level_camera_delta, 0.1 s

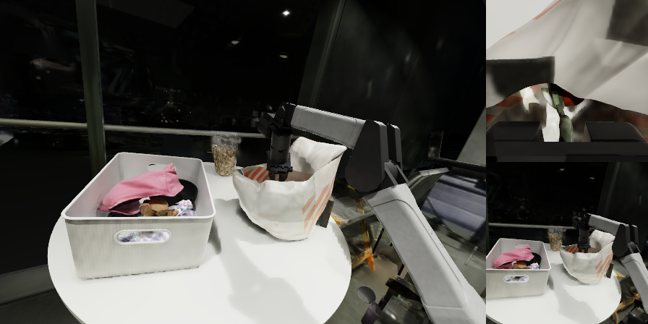R 161 255 590, 20 90 40, 98 -15 -16, 9. Camera 415, 5 30 95, 98 -18 0

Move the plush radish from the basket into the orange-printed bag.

R499496499501500501491
